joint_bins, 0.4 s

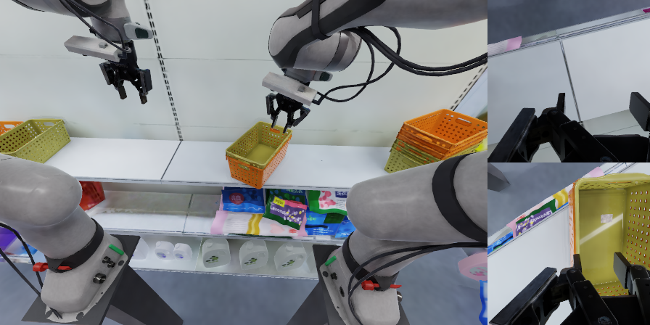R joints 10 -30 17 -150 20 126 42, 348 -164 260, 3 17 -98, 47 87 17, 40. L joints -13 -33 -1 -140 4 106 -3, 358 302 340, -1 10 -100, 21 97 9, 70. Camera -227 -74 622, 74 4 -68, 5 -100 0

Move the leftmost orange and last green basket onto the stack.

129 131 131 130 129 130 130 113 128 128 128 128 128 128 128 203
